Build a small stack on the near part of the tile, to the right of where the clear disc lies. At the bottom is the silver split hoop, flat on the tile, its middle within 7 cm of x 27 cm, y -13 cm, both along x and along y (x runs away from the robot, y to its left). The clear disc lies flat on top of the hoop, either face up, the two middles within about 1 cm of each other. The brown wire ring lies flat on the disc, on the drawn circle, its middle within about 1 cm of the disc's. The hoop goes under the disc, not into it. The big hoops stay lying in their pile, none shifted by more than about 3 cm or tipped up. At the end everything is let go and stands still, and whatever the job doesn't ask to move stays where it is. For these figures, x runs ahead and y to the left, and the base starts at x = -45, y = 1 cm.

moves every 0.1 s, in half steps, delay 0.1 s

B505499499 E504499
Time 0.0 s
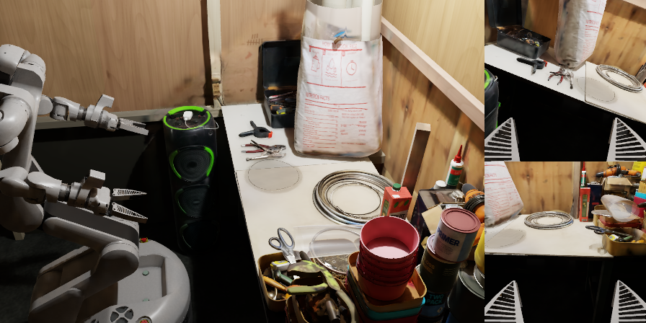C535 R423768567591537517519500402119e260725559 L402769694592537514527468409118e244726652 E500530

B510499499
B515498499
B518497499
B520497499
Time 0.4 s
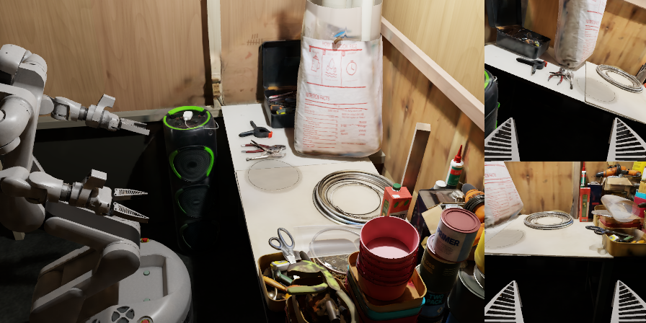C535 R425768567591537517519500402119e262725560 L404769695592537514527468409118e246726653 E500530

B521496499
B521496499
B521496499
B521496499
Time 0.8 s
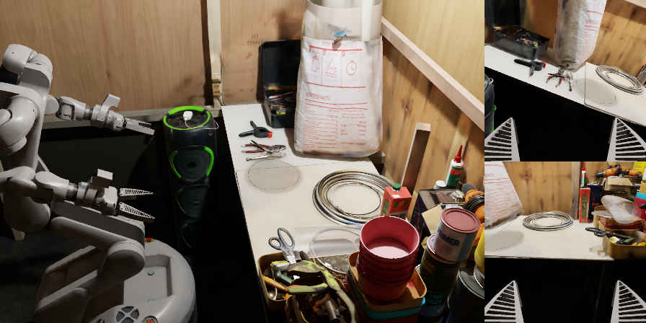C535 R430768567591537517518500402119e267724560 L409769695592537514527468409118e251726653 E500530

B521496499
B521496499
B521496499
B521496499
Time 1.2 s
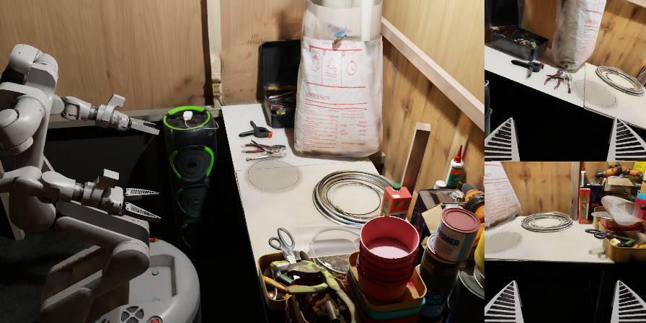C535 R434768567591537517518500402119e272724560 L414769695592537514527468409118e256726653 E500530

B521496499
B521496499
B521496499
B521496499
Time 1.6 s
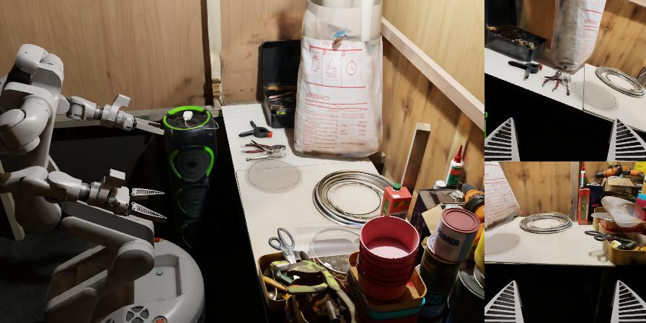C535 R439768568591537517518500402119e277724561 L419769695592537514527468409118e261726653 E500530

B521496499
B521496499
B521496499
B521496498
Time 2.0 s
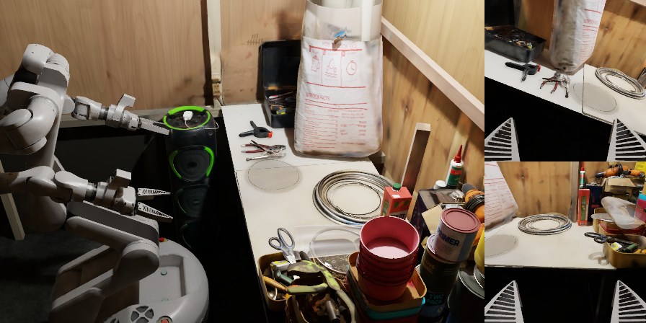C535 R444768568591537517518500402119e281724561 L424769695592537514526468409118e266726654 E500530

B521496498
B521497499
B521497499
B521496499
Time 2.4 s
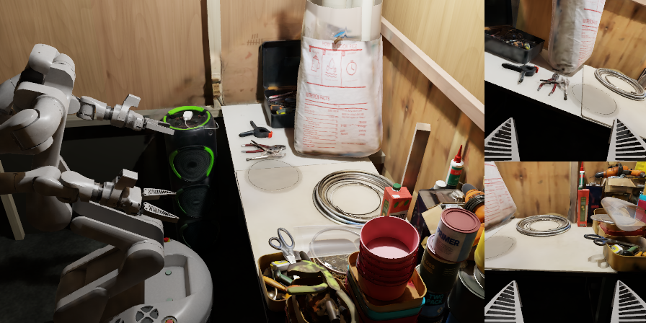C535 R449768568591537517518500402119e286724561 L429769695592537514526468409118e271726654 E500530

B522496499
B522496499
B522496499
B521496499
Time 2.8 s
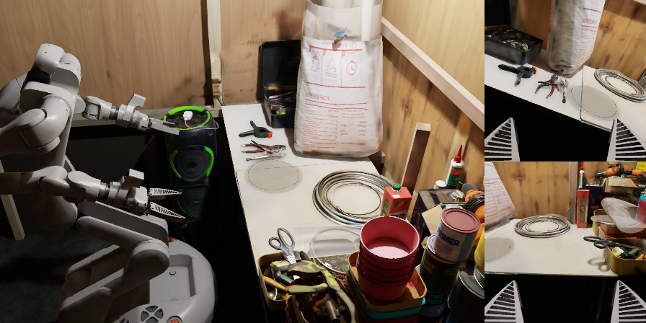C535 R454768568591537516518500402119e291724561 L434769695592537514526468409118e276726654 E500530

B521496499
B521496499
B521496499
B521496499
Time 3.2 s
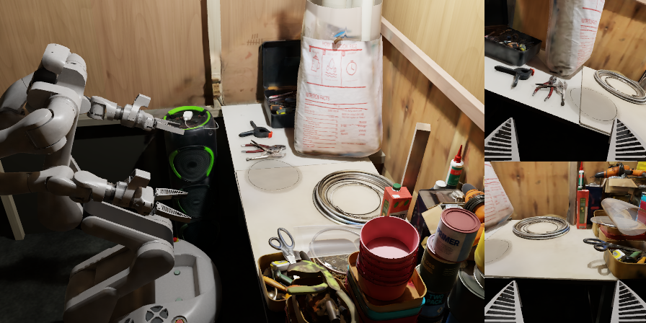C535 R459768568591537516518500402119e296724562 L439769695592537513526468409118e281726655 E500530

B521496498
B521496498
B521496499
B521496499
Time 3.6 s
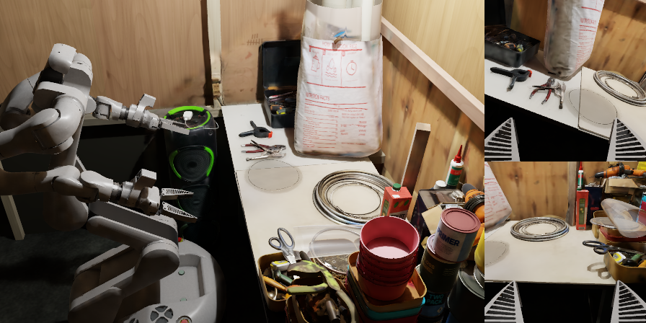C535 R464768568592537516517500402119e301724562 L444769695592537513526468409118e286726655 E500530

B521496499
B521496499
B521496499
B521496499
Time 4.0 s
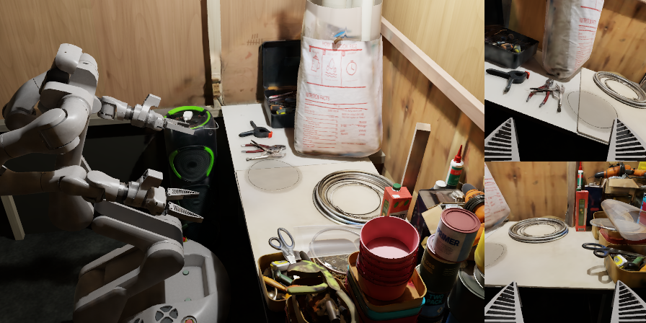C535 R469768568592537516517500402119e306724562 L449769695592537513526468409118e291726655 E500530

B521497499
B521497499
B521497498
B521496498
